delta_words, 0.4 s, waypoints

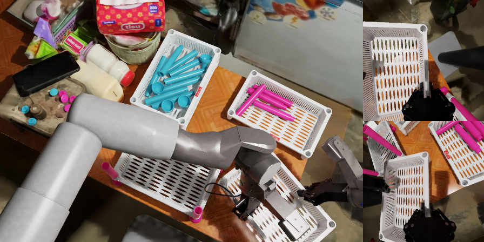R 322 923 134, -53 84 14, 74 38 55, 13. L 168 918 74, 6 93 -35, -79 -18 -59, 15. Camera 1018, 0 94 34, 100 0 0

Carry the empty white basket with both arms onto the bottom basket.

R left 29 up 137 near 8 ccw 1 close 13 L left 27 up 136 near 12 ccw 1 close 15
